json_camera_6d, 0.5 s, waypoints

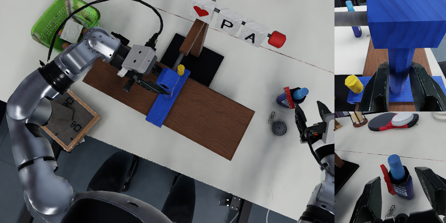R 319 -10 711, -13 -85 52, 99 -13 3, 45. L 0 -53 679, 82 50 28, -47 87 -17, 20. Camera 833, 0 -19 -98
{"right": {"position": [0.319, -0.010, 0.711], "rotation": [-0.046, -0.514, -0.857, 0.991, -0.132, 0.026], "gripper": 0.045}, "left": {"position": [0.000, -0.053, 0.679], "rotation": [0.327, -0.012, -0.945, -0.470, 0.866, -0.173], "gripper": 0.020}}

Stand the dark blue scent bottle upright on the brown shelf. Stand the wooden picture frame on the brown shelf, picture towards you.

{"right": {"position": [0.319, -0.010, 0.710], "rotation": [-0.046, -0.514, -0.857, 0.991, -0.132, 0.026], "gripper": 0.045}, "left": {"position": [0.014, -0.078, 0.686], "rotation": [0.334, -0.005, -0.943, -0.466, 0.868, -0.170], "gripper": 0.000}}
